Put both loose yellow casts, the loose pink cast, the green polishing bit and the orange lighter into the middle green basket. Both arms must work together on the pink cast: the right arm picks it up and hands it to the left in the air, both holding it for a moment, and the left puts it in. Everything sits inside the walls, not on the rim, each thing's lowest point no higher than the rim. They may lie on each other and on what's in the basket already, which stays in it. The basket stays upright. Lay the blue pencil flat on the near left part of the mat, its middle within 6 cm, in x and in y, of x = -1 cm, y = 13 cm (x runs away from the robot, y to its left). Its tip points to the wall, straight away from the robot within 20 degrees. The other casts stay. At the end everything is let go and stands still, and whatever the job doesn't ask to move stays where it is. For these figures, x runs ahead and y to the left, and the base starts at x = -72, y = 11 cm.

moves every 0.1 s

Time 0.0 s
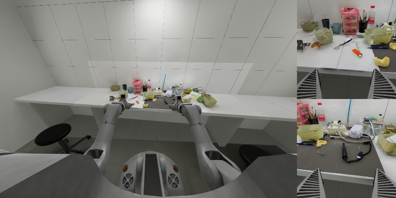C528 R563621441501547588600497500119e552595285 L445617442498545589600502501119e436594286 E500527

R500501492497496493500 L504502493496504507500 E501498
R501501484493492487500 L507504486493508514500
R506502473489488479493 L508504478490513523488
R509500467487484474493 L509505472487517528488
R513499464486482473491 L506503470486519529485
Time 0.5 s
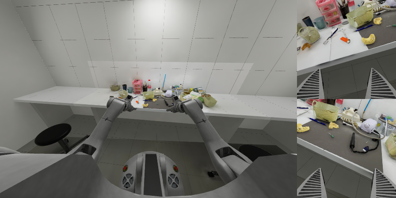C528 R560624428498561579592469526111e568595286 L455622431501560580591533475104e424587292 E500527

R518496464486481473494 L501501471486519528491
R520493464486480475491 L500499471486520527487
R517494462485481477494e529483510 L507500469485521525491e500477525
R503500451480475477492e545470514 L521507458480527525486e489459532
R506499443478471475494e564453517 L522508451477531528490e479439538
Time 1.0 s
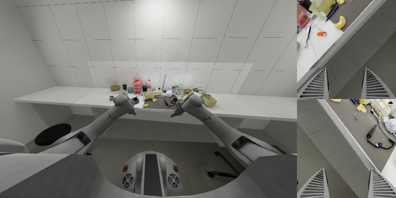C528 R561626409497579561561453564096e590585290 L463625416502577564559551437079e416572303 E500527

R515494443478470476491e570441517 L513505451478532527486e474423539
R524487454482474480494e562433515 L505499457480531524490e477415536
R520484464486477486491 L501487473485525516485
R514483467487478489493 L510486477487524511490
R510486465486478491490 L517493471486524509484
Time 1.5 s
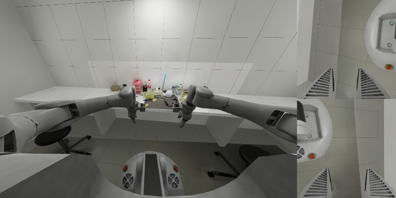C528 R565628380500596527510473596080e615558295 L471631391500595531501531405053e411540317 E500527

R509482468487479494493 L519494470485523507489
R507482469487481496491 L520496470484522504484
R506484468487482498494 L521497470484521502490
R504482479490486499493 L518498475487516501489
R503484487493490500500e504467503 L515497482491512501495e517476508
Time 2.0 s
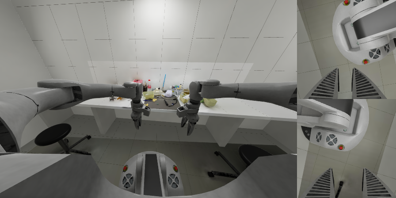C528 R568627360500600502480498598068e621537296 L480633374500600504469504405031e417524323 E500527

R500488498498495500500 L508498491495506500500
R499490507 L504496502
R499497503 L501498502
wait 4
B505499499
B510499498
B515498497
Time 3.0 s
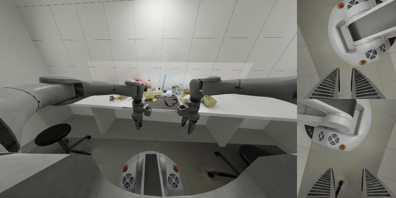C528 R568624359500600500476500597066e622532296 L482633372500600500464500407028e419520324 E500527

B519497496
B520497495
B521496495
B521496495
B521496495
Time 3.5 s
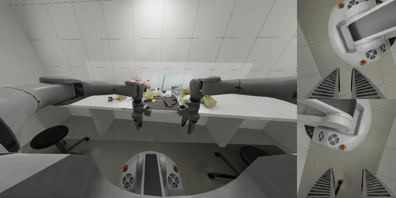C527 R569620359500600500477500597066e622529296 L483629372500600500463500407028e420517324 E500527

B521496495
B521496495
B521496495
B522496495
B522496495
